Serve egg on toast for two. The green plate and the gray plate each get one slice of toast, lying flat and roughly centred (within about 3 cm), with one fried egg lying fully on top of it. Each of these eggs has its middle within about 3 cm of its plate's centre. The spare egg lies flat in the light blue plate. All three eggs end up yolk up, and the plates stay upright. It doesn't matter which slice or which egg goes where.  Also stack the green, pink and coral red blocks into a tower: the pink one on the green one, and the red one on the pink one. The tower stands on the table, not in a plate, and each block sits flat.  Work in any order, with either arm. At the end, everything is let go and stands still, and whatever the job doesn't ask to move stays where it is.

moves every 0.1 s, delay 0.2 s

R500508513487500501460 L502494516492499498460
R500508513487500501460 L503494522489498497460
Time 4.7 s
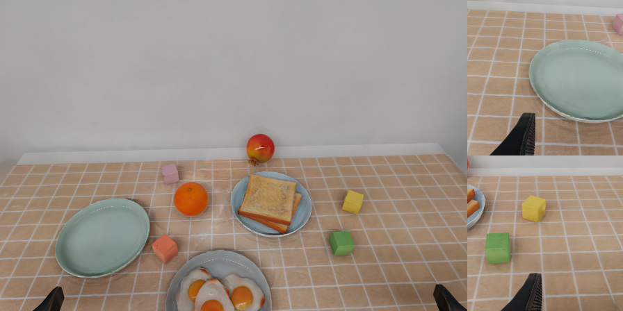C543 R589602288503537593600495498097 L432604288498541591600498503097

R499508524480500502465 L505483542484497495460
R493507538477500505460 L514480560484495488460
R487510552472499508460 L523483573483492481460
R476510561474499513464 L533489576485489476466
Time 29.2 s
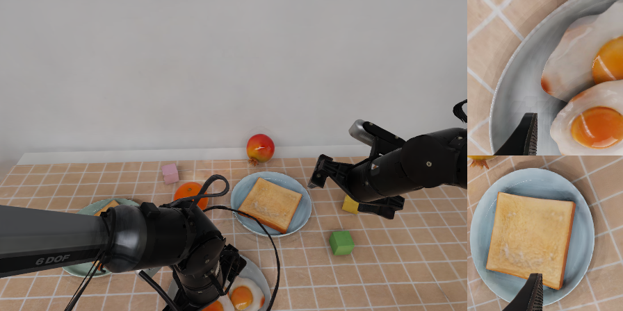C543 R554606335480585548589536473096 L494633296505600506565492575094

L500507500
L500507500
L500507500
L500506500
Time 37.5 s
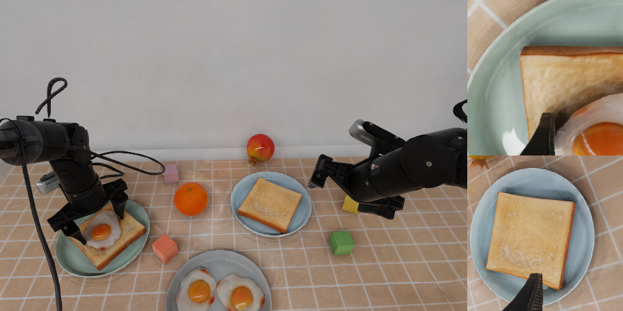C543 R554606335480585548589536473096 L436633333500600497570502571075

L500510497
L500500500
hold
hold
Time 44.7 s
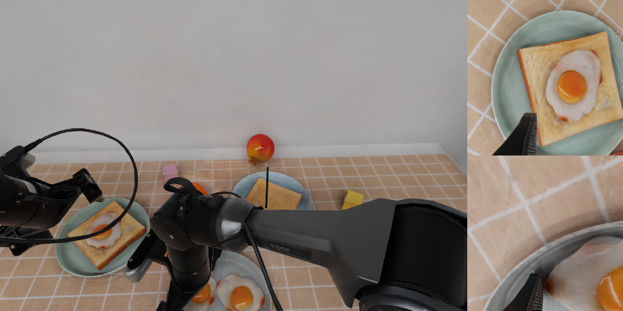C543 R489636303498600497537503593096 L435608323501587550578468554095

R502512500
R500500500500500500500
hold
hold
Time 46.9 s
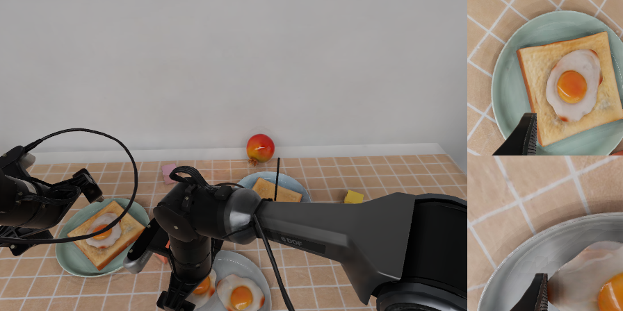C543 R490630306495600500536502593089 L435608323501587550578468554095

R546493554501501506500
R546493555502501507500
R546492555503501507500
R546492555504501507500
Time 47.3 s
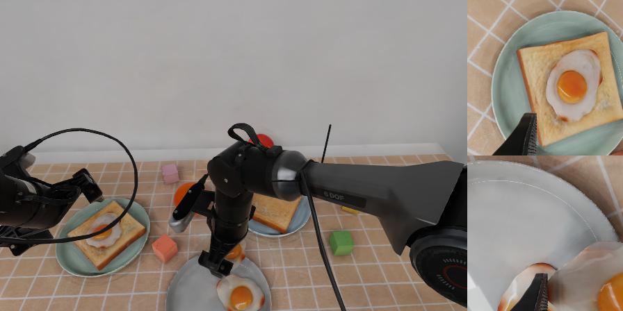C543 R507627324491600500537503593089 L435608323501587550578468554095

R546491556504501506500
R542491552505501506500
R537492549505500505500
R527495534504500504500
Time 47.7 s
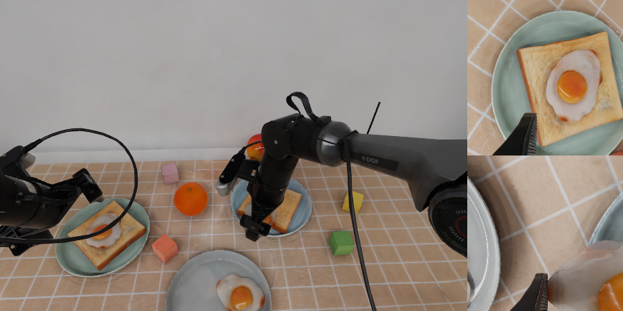C543 R522626342485599504538502592089 L435608323501587550578468554095

R518496524503500503500
R508497512
R502497507
R500497503
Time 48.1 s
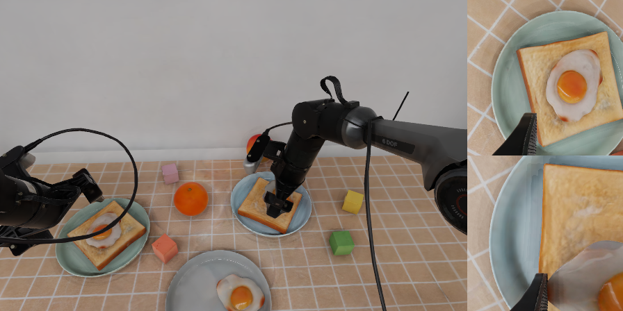C543 R531625351483598507538499592089 L435608323501587550578468554095

R498497502
R499497502
R499497502
R499497502
R499497502
R499497502
R499497502
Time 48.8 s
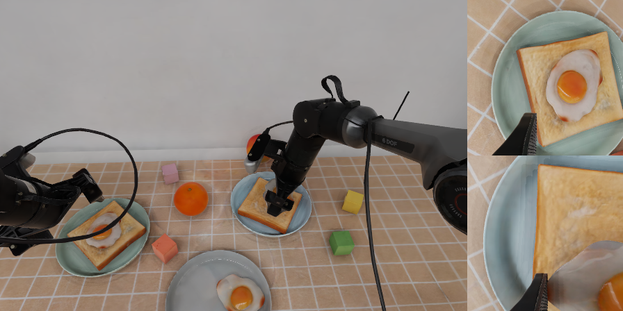C543 R530625351483598507538500593089 L435608323501587550578468554095

R500498501
hold
hold
hold
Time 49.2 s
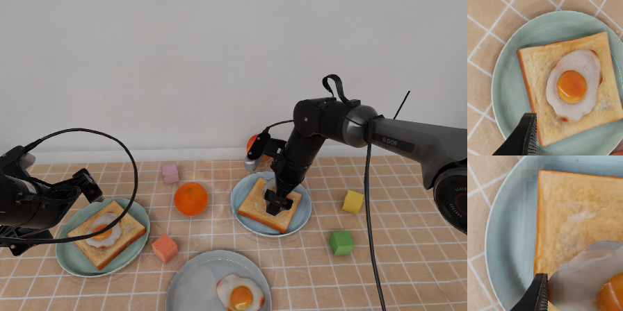C543 R530625352482598508538500592089 L435608323501587550578468554095

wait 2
R499501501499500500500
R497504501498500499500
R496505501497500499500
R496507500496500498500
R495508498495500498500
R495507498496500498500
R496508498496501498500
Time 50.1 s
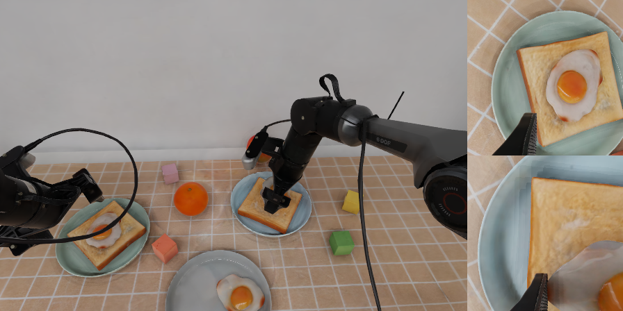C543 R529626353482598506538501593089 L435608323501587550578468554095

R496508498497501498500
R496507497497500498500
R496508497
R497509497
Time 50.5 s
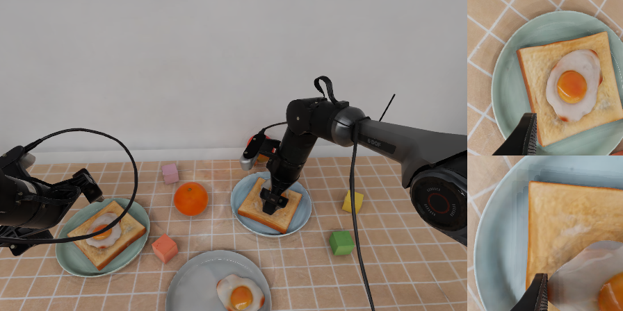C543 R528628354483599503539504592089 L435608323501587550578468554095

R498508497
R498509497
R498510497
R498510497
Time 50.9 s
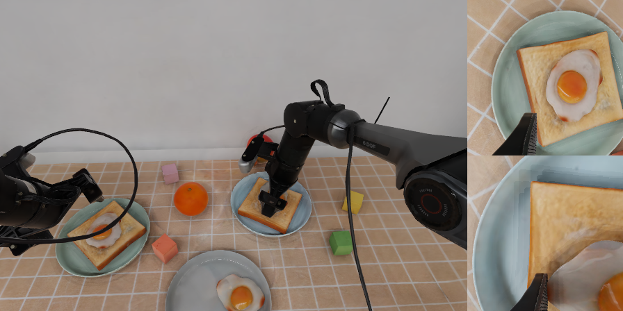C543 R528630354484599502538505592089 L435608323501587550578468554095

R499512497
R499513496
R499512496
R499513496
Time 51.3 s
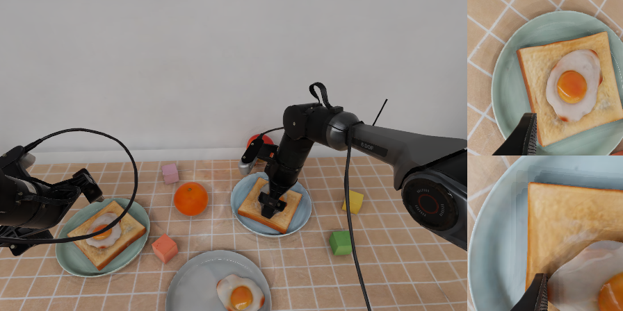C543 R528632354484599502539504592089 L435608323501587550578468554095

R499515496
R498515496
R500500500500500500500
hold
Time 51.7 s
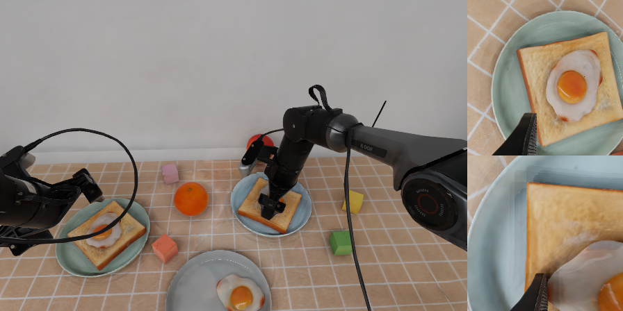C543 R528632354484599503539504592089 L435608323501587550578468554095

hold
R499502499
R498502499
R499501499
R499501499500500500514
R499501499500500500507
R499501499500500500505
R499502499
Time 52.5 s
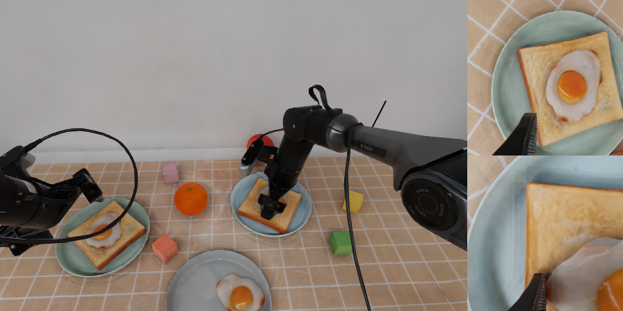C543 R528632354484599503539504592095 L435608323501587550578468554095

R499502499
R499501499
R505491497500503500500 L519505494496512503500
R510480496501506500500 L537510489492525507500
R525473493503516501500 L551514484489535510500
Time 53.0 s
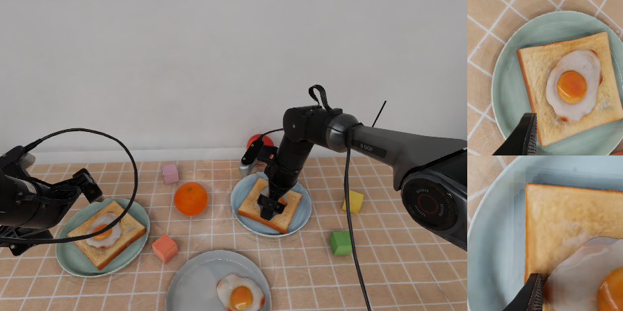C543 R528632354483599503539504592096 L436608323501587550579469552095

R540471492506525502500 L555517481487539512500
R557473490508534503500 L555516482488539512500
R566475490510539504500 L555515483489539512500
R571476490512541505500 L554515483490540512500
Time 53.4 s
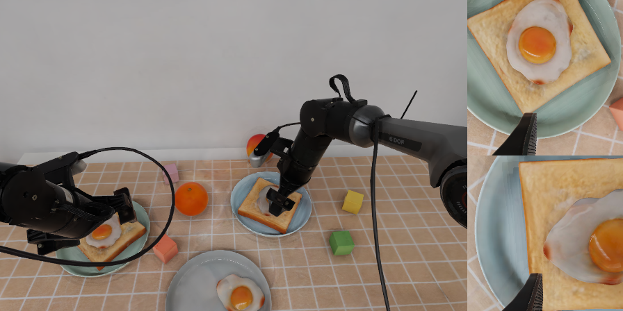C543 R538623350483598511558501581096 L453612318510592537597482519095

R572475490513542506500 L554515483490540512500
R573475489514542507500 L553515483490540512500
R574475488514542508500 L553515482491540512500
R568477488513538508500 L553515482491540512500
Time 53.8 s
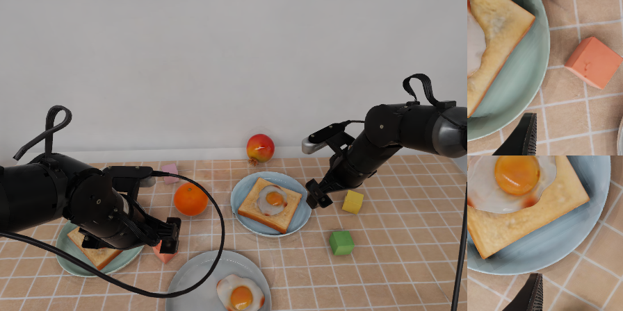C543 R561615345487594531589498546096 L471617313512597522597494476095

R562478489512534507500 L553515482491540512500
R546484492509525505500 L552514482491541512500
R532489494507517503500 L552514481491541511500
R517494497504509501500 L546513482492538511500
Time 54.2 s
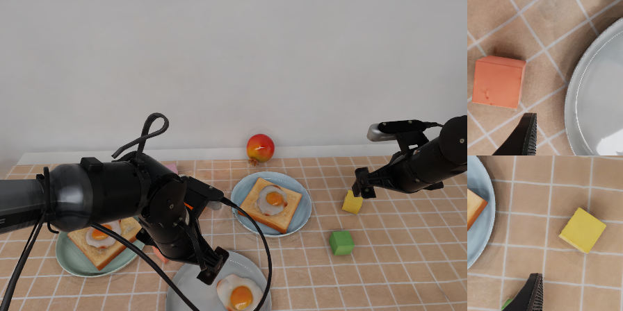C543 R581608341495588547600502507096 L489622310508599509577500436095

R509497498502504500500 L542513483493534510500
R504499499 L530509487494525508500
R503500499 L520506490495518506500
R503500499 L508503494497510504500
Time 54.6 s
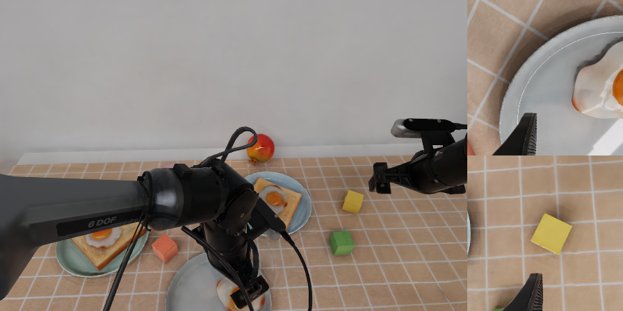C543 R585606340497587549600503501096 L503625306502600501550500413095

R503500499 L502501496498505503500
R503500499 L500500497498502502500
R503500499 L500500497
R502500499 L500500497
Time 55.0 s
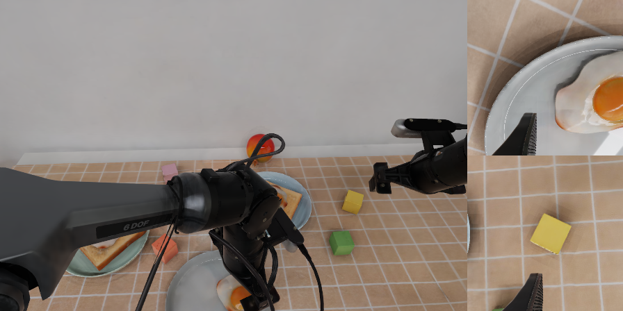C543 R585606340497587549600503501096 L507627305499600499540499408095

R502499499 L499500497
L499500497
L499500497
L499500497
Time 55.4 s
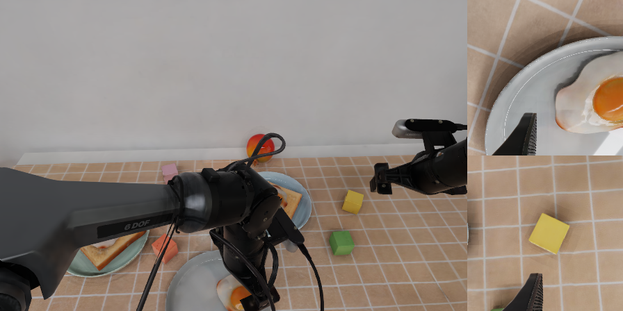C543 R585606340497587550600503500096 L507627305499600499540499408095

L499500497
L500500497
hold
hold
hold
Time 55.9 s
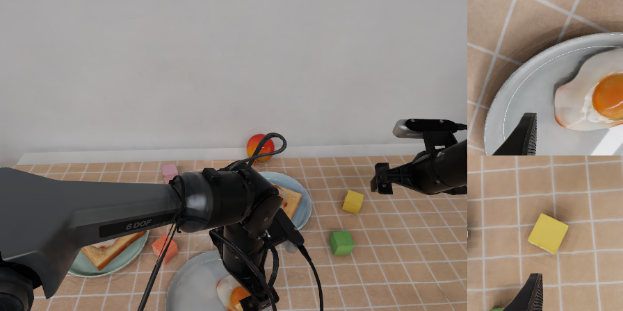C543 R586606340498587550600503500096 L507627305497600498539499408095

hold
L501502500
L502505500
L502506500
L503507500
L504508500
L504507500
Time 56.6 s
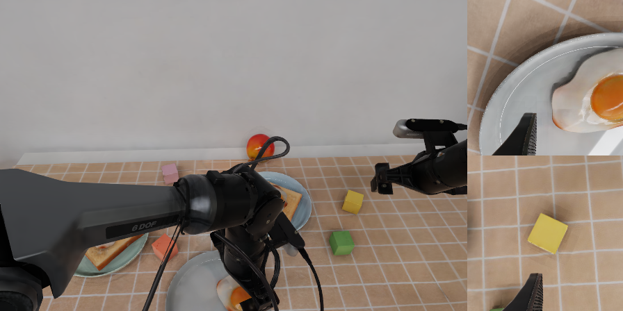C543 R586606340498587550600503500096 L507628304496600497539498408095

L504508501
L504509501
L503509501
L502510500
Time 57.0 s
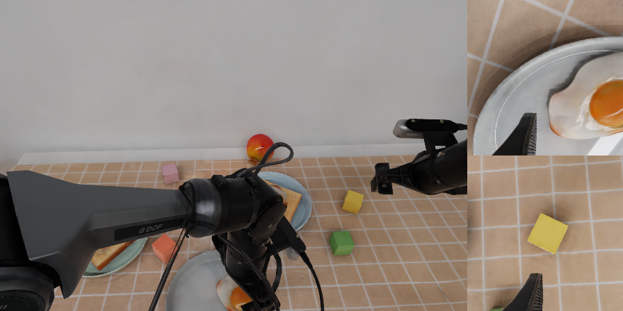C543 R586606340498587550600503500096 L507630304496600496538498408095

L501510500
L500510500
L499511500
L499512499
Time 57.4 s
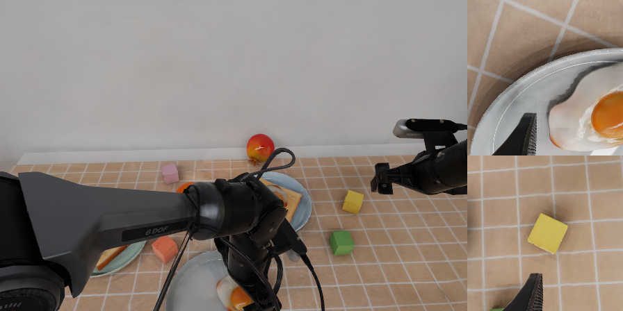C543 R586606340498587550600503500096 L508632304496600497538498407095

L499511499
L499511500
L499511500
L499510500
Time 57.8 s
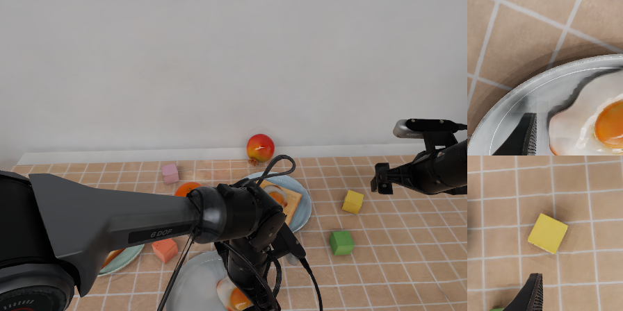C543 R586606340498587550600503500096 L508635304496600497538498407095

L499511499
L499511500
L499511500
L500500500500500500500
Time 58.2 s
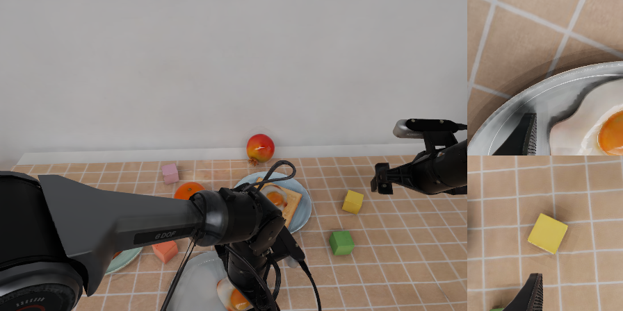C543 R586606340498587550600503500096 L508637304496600497538498407095

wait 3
L501502501
L501503501
L500503500500500500495
L500503500500500500495
L500503500500500500492
L500503500500500500492
L500503500500500500492
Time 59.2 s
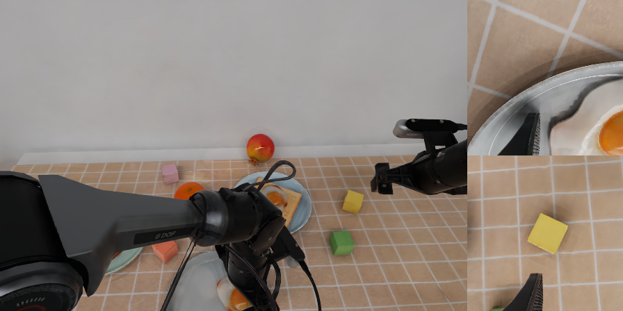C543 R586606340498587550600503500096 L508637304496600497538499407089

L500503500500500500492
L500503499500500500492
L500502499500499500492
L500502499500499500492
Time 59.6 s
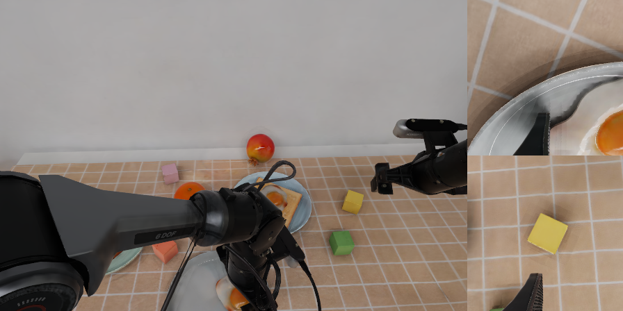C543 R586606340498587550600503500096 L508637304496600497538499407077

L500502499500500500495
L500502499500500500495
L501489500500500500506
L501477500
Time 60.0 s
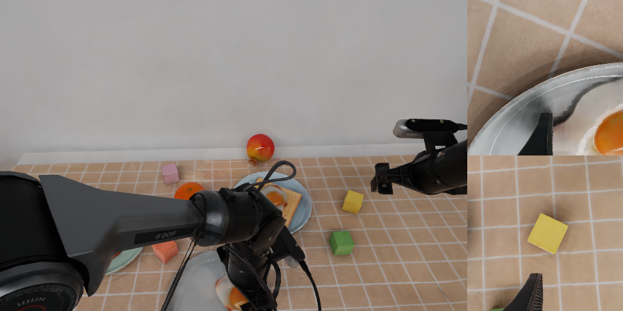C543 R586606340498587550600503500096 L508637304496600497538499407076

L511471504501499498500
L520467506502499496500
L538472513503499493500
L551479516504498492500
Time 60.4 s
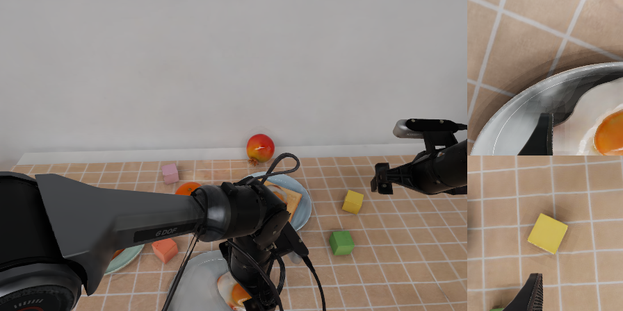C543 R586606340498587550600503500096 L511632306497600498537499407076

L554492517503498492500
L551502514502498492500
L536505509501498494500
L525503506500498496500
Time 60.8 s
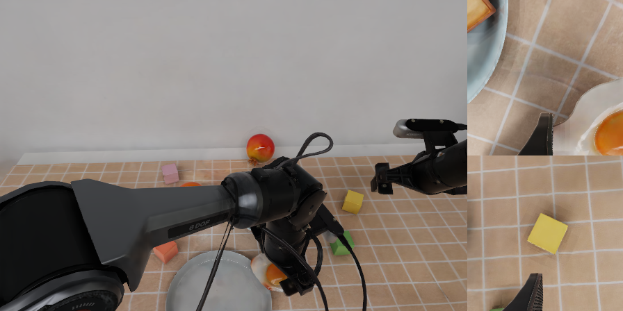C543 R586606340498587550600503500096 L526628311505600503537501407076

L514498503500498497500
L507495501
L502494499
L502494499
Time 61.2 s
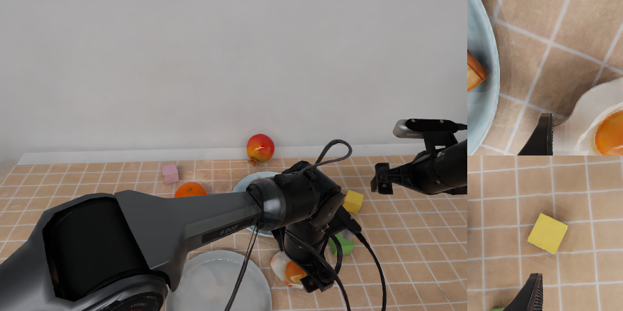C543 R586606340498587550600503500096 L534631314509600504538501407076

L502494499
L501494499
L502494499
L502494499
L502494499
L502494499
L502494499
L502494499
L501495499
L500496499
L500496499
L500496500
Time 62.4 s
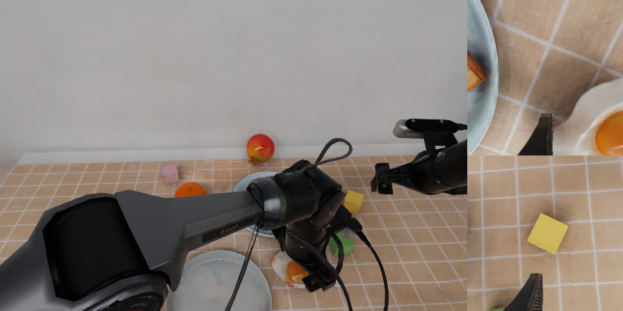C543 R586606340498587550600503500096 L534631314509599504539500408076

L500496500
L500496500
L500496500
L500496500
L500497500
L500497500
L500498500
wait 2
L501501501
L503504501
L503505501
L504508502
L504511501
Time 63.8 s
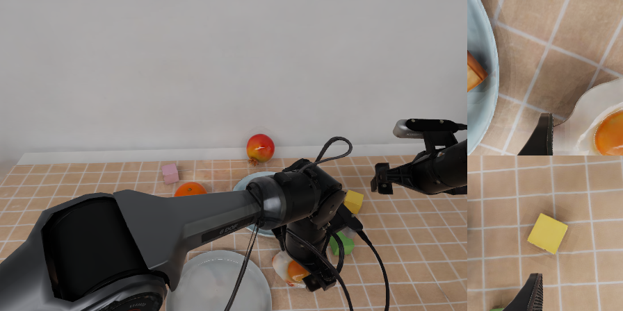C543 R586606340498587550600503500096 L535630314510599504539500408076

L503512501
L503513501
L503513501
L503512502
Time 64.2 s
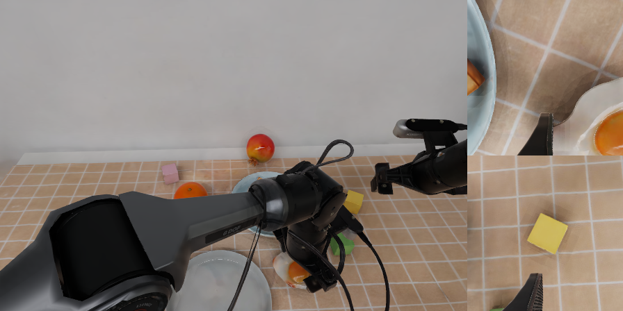C543 R586606340498587550600503500096 L535632314509600503539500408076

L503513502
L503514502
L502514501
L501516500
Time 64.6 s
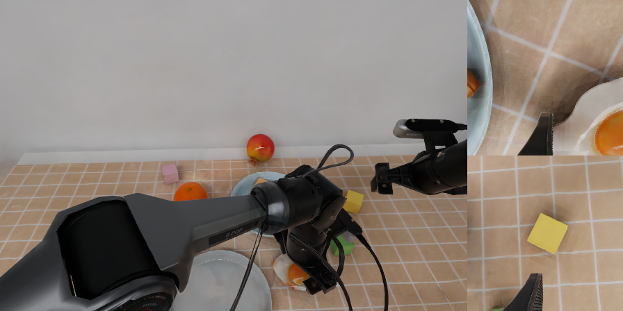C543 R586606340498587550600503500096 L535634314509599504539500408076

L500517500
L500517499
L499518499
L499518499
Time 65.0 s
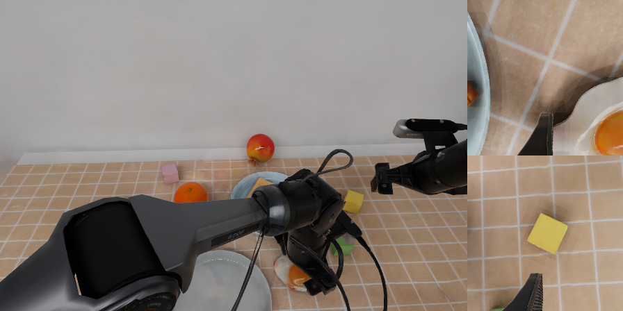C543 R586606340498587550600503500096 L536636314510599504539500408076

L500500500
L500500500500500500500
hold
L500503500
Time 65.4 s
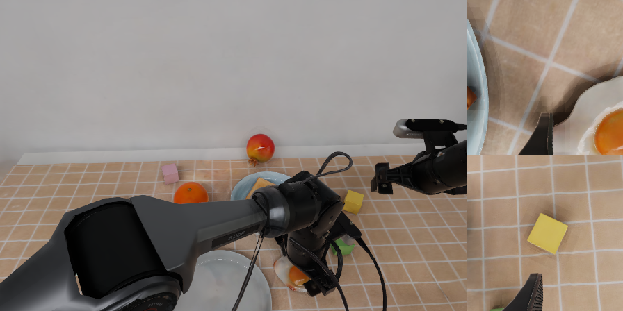C543 R586606340498587550600503500096 L536636314511599504539500408076

L499503499
L499502499
L499502499
L499502499500500500514
L499502499500500501513
L499502499500500501508
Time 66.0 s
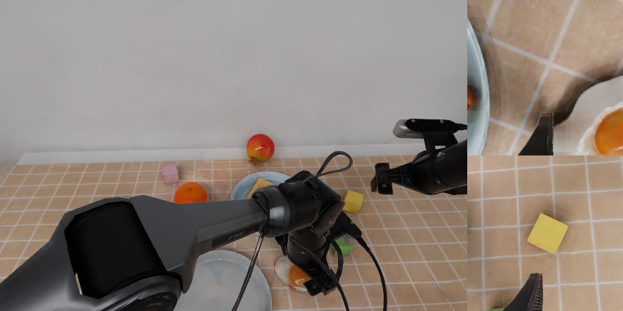C543 R586606340498587550600503500096 L536636314511599504539500408081

L499502499
L499502500
L499502501
L497490503499500500495
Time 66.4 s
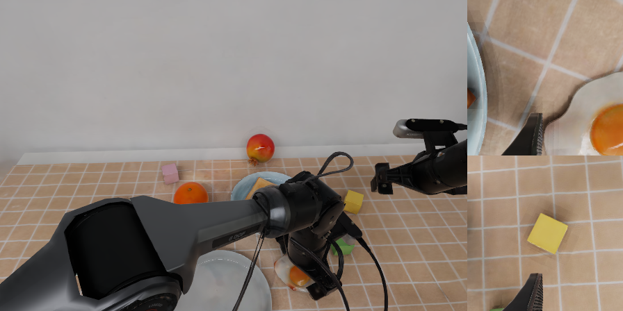C543 R586606340498587550600503500096 L536636314511599504540500408089

L496478505499499499495
L490472516498495497492
L486469527497492494492
R479510503494507508495 L477475544496487490492
R458521506488514516495 L469481555495484487492
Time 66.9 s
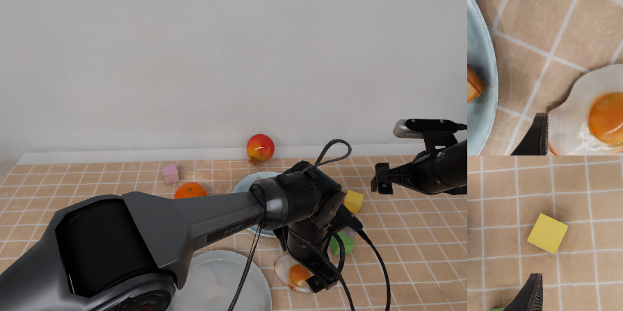C543 R586606340498587550600503500096 L535630317513599503543497410078

R441529507482520521492 L465486562495482484492
R435532507479522522492 L464487566496481483492
R434532506477523520492 L466488569499480481492
R433531505476523518492 L467489570500480481492
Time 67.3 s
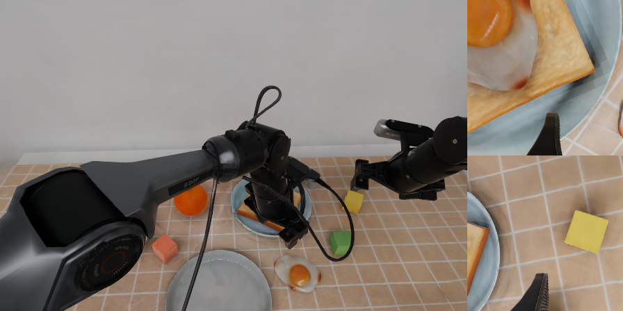C543 R574612342492591540597516484087 L524626332524597499558485420068

R438529504476522515492 L470499564501481482492
R443527502477520513492 L472506558502483484492
R458520500482515509492 L480507543502488489492
R470514499487510506492 L488506531502492492492
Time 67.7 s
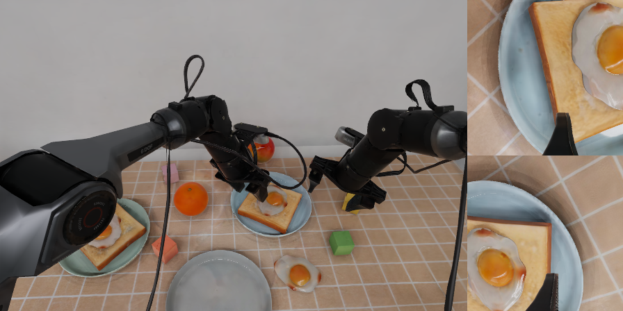C543 R552623346481596519584526452074 L511624355543590506572470438055

R483507498492505503492 L495503518502496495492
R490504497495502502492 L499501510502498497492
R493502497497500501492 L500501507503499499492
R494502497497500501492 L500501506502500499492
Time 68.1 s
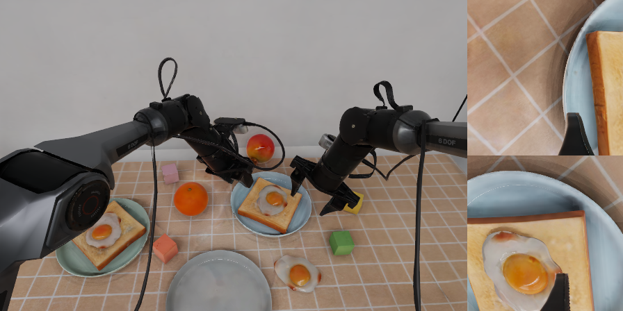C543 R546626346479597512578524442061 L508626361548587510574465443043

R494502497498500501492 L500502506502500499492
R495502497498499501492 L499502505502500500492
R495502497498499501492 L500502505502500500492
R495502496497499501492 L499502505502500500492
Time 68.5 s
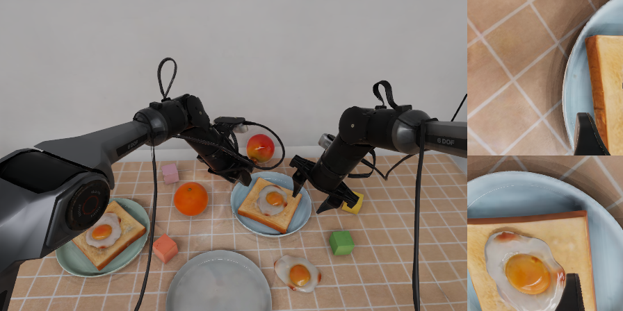C543 R546626346479597512578525442049 L508625361549587510574465442031

R495502496497500501492 L499502505502499500492
R495502496497499501492 L499502505501499500492
R495502497498499501492 L499502505501499500492
R496502497498499501492 L499502505501500500492
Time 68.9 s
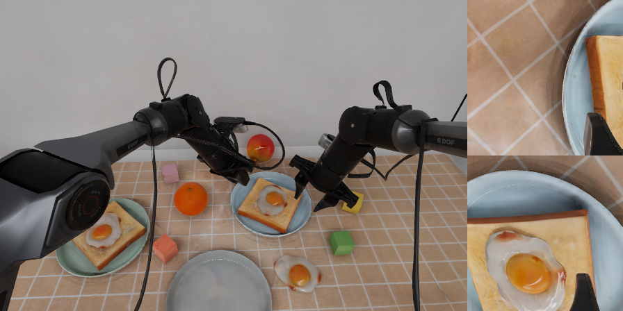C543 R546626346478597512578525442037 L508625361549587510574465442019

R496502497498499500492 L499502505501500500493
R496503497498499500492 L499503504501500500495
R496503496497499500492 L498503503501500500495
R496502496497499501492 L498503503501500500495
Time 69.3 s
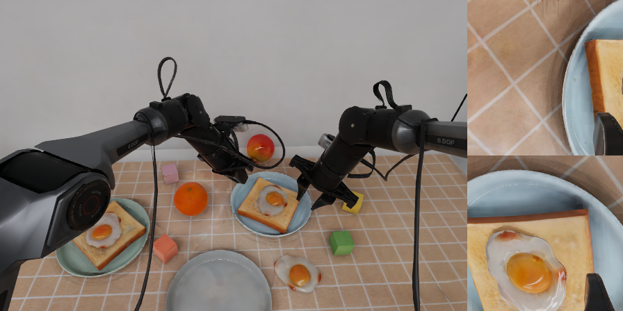C543 R546626346478597512577525442027 L508625362549586511574466442009

R496502496498499501492 L498503503
R496502497498499500492 L498503503
R496502497498499500493 L498503503
R496503496497499500494 L499503502
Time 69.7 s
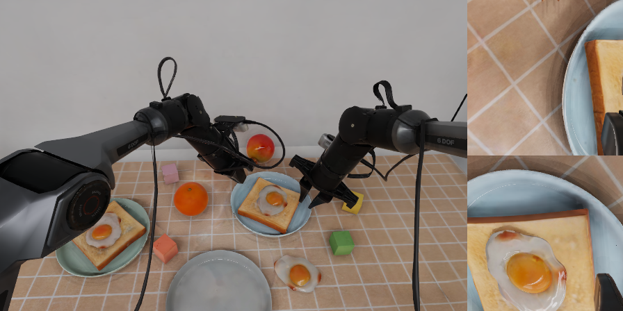C543 R546626346478597512577525442013 L508625362549586511574466442000

R496502497498499500495 L500503501
R495502497498499501495 L500503501
R495502497 L500503500
R496502497 L500503500
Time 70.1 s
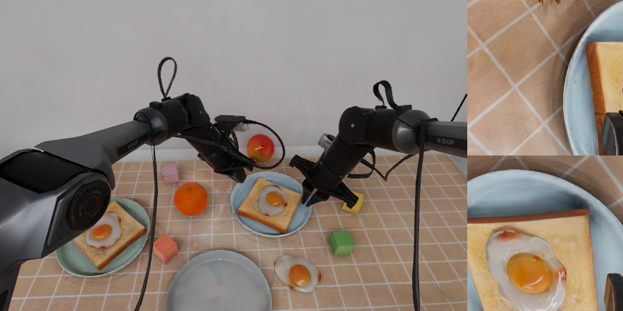C543 R546626346478597512577525442000 L508625362549586512573466441000

R496503496 L500503500
R496505496 L500506500
R495508495 L500509500
R495509495 L500509500
R495511495497499500500 L501510499
R495513495497499500500 L501511499
